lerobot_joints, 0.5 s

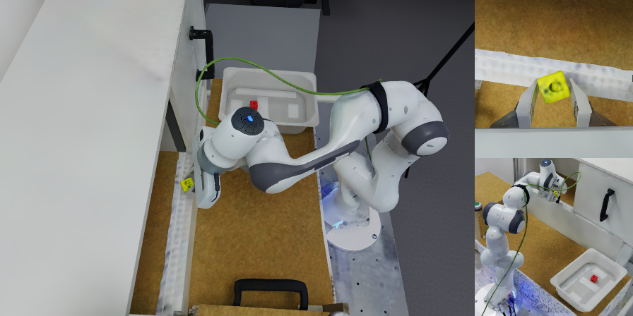R joints 40 -16 -27 -117 -11 130 55, 585 101 323, 48 9 -87, 15 -99 -2, 42. Camera 452 422 1139, 0 -45 -89, -100 -3 2
{"j1.pos": 39.8, "j2.pos": -16.5, "j3.pos": -26.6, "j4.pos": -116.6, "j5.pos": -11.3, "j6.pos": 130.4, "j7.pos": 55.4, "grip.pos": 53}

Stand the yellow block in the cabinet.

{"j1.pos": 40.0, "j2.pos": 3.3, "j3.pos": -31.1, "j4.pos": -102.1, "j5.pos": 1.3, "j6.pos": 133.5, "j7.pos": 45.3, "grip.pos": 0}
